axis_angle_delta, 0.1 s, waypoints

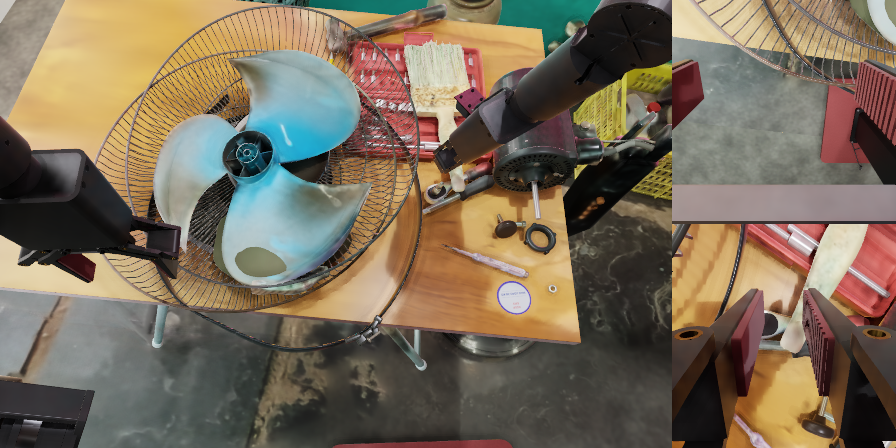R 550 58 88, 32 5 -95, 47 -87 11, 24. L 374 463 132, -1 -2 -100, 2 -100 2, 86. Camera 204 249 643, 41 -4 -91, -3 -100 3

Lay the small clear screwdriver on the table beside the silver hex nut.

right position: -8.5 -2.2 -2.5; rotation: -0.24 0.38 0.90 28.7; gripper: 2.5
left position: 0.0 -0.2 -0.1
